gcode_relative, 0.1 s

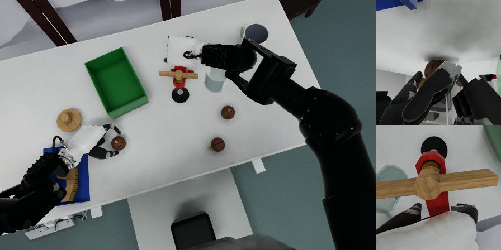R 588 -103 107, 23 -12 -97, 46 89 0, 58, tips -18 127 189, -12 192 187, -25 143 149, -46 147 143, -68 151 138. L 407 157 26, -24 -72 -66, 95 -32 0, 57, tips 43 107 189, 42 196 191, 49 130 148, 69 135 140, 89 138 129. Camera 191 -17 810, 26 -7 -96, -26 -96 0

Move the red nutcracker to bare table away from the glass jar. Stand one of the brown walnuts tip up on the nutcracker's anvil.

T1 G91 G1 X0.4 Y-0.5 Z-0.6 A0.0 B-0.1 C0.2 S16.7
T1 M100 (thumb) 0.2 8.2 -2.5
T1 M100 (index) -1.1 -8.2 1.3
T2 G91 G1 X-0.1 Y0.0 Z-0.8 A0.0 B0.0 C0.0 S25.0
T2 M100 (thumb) 0.5 4.5 0.1
T2 M100 (index) 1.3 -4.8 1.4
